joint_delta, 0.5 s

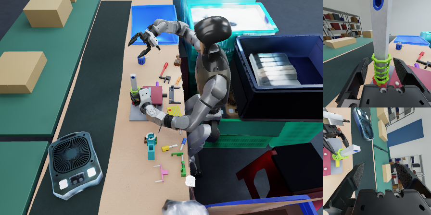R joints -61 -74 15 -28 18 38 47, 345 -104 312, 74 53 -41, 54 -12 83, 68. L joints -48 37 -56 25 -52 -22 -27, 352 -22 122, 46 -89 -1, -89 -46 -5, 56. Camera 260 737 948, -3 -61 -79, -100 5 0

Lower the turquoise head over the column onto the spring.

R500500500500500500500501 L521528507475491492496501
